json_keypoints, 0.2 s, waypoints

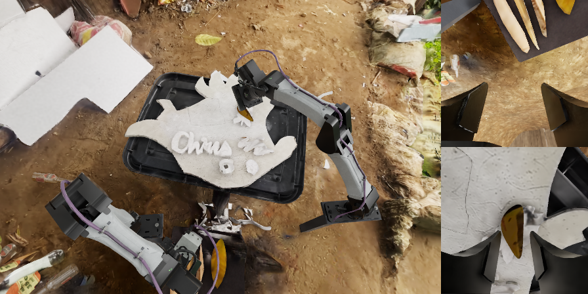R 449 -43 76, 48 19 -86, 38 -92 1, 46. L -151 265 17, 7 -5 -100, -62 -79 -1, 86. Camera -137 146 910, 43 -8 -90, -8 -100 5
{"right": {"points": [391.6, -66.3, 179.3, 436.0, -12.8, 76.1, 461.2, -73.9, 76.4]}, "left": {"points": [-159.8, 271.1, 136.7, -184.2, 223.7, 16.8, -118.4, 307.2, 17.5]}}

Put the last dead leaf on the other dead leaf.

{"right": {"points": [391.6, -64.6, 175.6, 436.4, -10.9, 72.7, 461.4, -71.5, 72.8]}, "left": {"points": [-159.8, 271.1, 136.7, -184.2, 223.4, 16.8, -118.3, 307.4, 17.5]}}
